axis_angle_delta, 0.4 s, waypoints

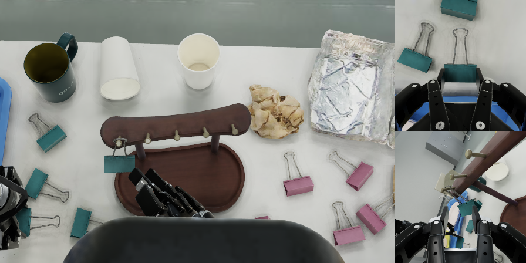R 334 78 170, 73 66 -17, 22 -47 -85, 40. L 287 301 45, -3 -7 -100, -100 -6 4, 50. Camera 48 -13 1149, 35 1 -94, 2 -100 0

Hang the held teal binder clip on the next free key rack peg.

right position: -1.1 -1.2 -0.2; rotation: -0.59 -0.73 0.35 3.9; gripper: 4.0
left position: 0.1 -1.4 2.1; rotation: -0.50 0.22 0.84 17.8; gripper: 0.8
